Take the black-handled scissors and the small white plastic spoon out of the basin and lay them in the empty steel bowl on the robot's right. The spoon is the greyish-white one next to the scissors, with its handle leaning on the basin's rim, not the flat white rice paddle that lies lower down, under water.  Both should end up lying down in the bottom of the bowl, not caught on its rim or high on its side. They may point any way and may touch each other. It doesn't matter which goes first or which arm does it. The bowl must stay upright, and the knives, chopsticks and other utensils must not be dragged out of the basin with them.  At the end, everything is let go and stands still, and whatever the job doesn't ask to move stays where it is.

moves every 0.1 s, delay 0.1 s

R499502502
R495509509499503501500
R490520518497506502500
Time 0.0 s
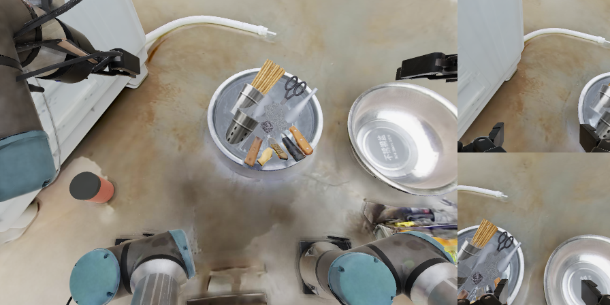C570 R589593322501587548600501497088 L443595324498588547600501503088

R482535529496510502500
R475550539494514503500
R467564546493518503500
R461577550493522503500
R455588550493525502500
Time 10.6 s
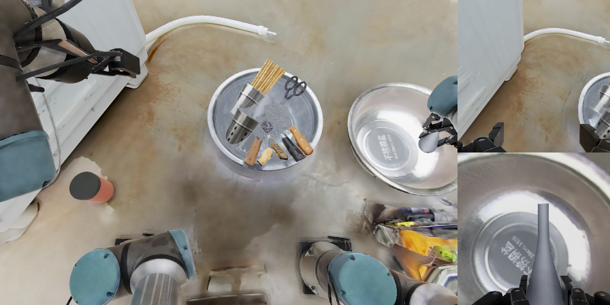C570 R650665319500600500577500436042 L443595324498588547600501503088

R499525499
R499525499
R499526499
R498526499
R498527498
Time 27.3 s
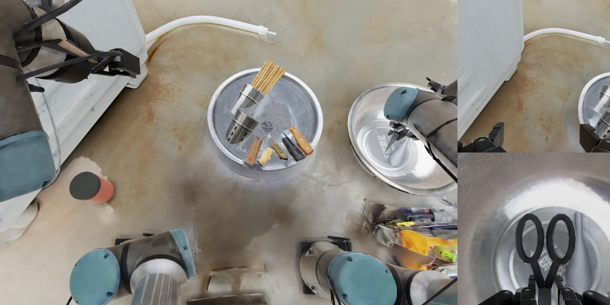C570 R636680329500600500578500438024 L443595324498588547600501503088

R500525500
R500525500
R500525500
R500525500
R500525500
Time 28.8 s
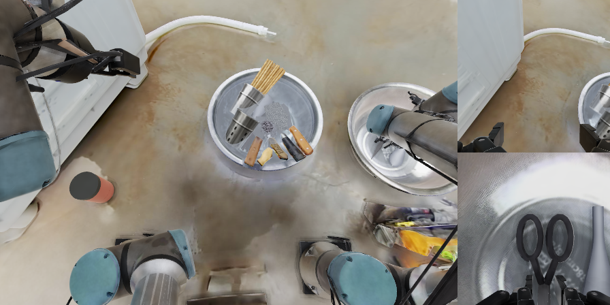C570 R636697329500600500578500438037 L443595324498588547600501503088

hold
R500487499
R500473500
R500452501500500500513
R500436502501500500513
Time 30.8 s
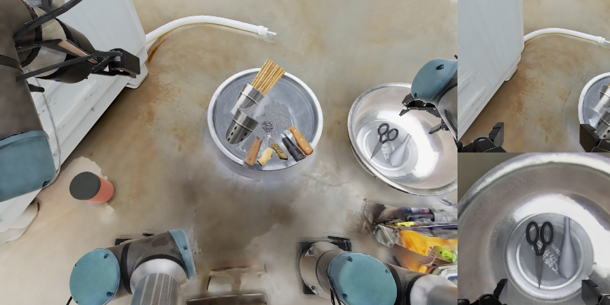C570 R636658329500600501578501438088 L443595324498588547600501503088

R500503499
R500502500
hold
hold
hold
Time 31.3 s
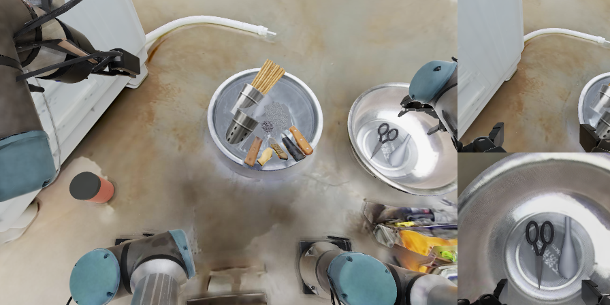C570 R636660329500600500578501438088 L443595324498588547600501503088

hold
hold
hold
hold
hold
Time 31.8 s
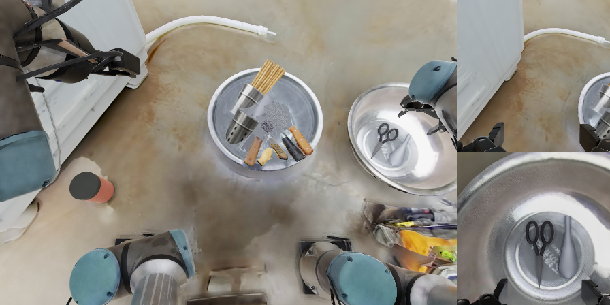C570 R636660329499600500578500438088 L443595324498588547600501503088

hold
hold
hold
hold
hold
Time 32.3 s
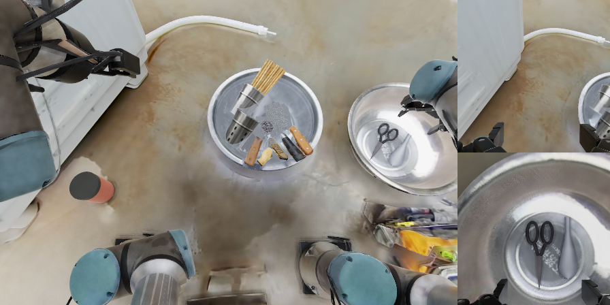C570 R636660329500600500578500438088 L443595324498588547600501503088

done
